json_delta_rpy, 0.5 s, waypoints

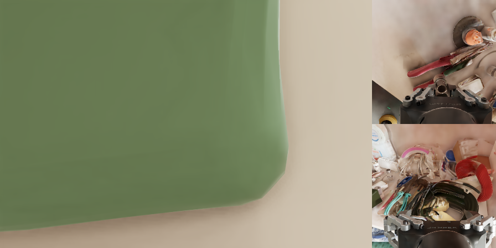R 295 -342 179, 77 19 -61, 25 -97 2, 104. L 423 62 78, 2 -27 -96, 70 -68 21, 23. Camera 428 245 1142, -1 -24 -97, -100 4 0

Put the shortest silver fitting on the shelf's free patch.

{"left": {"position": {"x": 5.0, "y": 68.1, "z": -6.8}, "rotation": {"roll": -0.3, "pitch": -0.3, "yaw": -0.1}, "grip": 0.00}}
